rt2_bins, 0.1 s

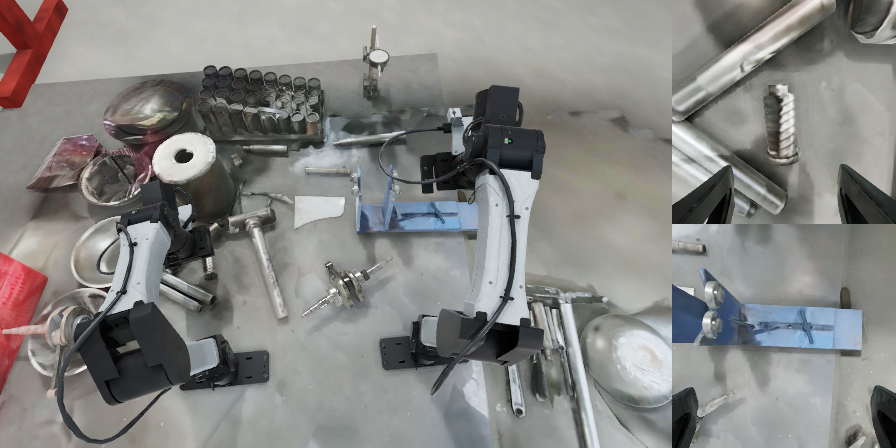R 275 -282 302, 47 -2 -88, -3 -100 1, 98. L 253 282 104, 19 3 -98, 20 -98 1, 61. Camera -116 -34 873, 48 -2 -88, -9 -100 -2

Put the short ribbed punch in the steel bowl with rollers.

0 128 128 128 128 128 128 0 128 128 125 128 129 128 98
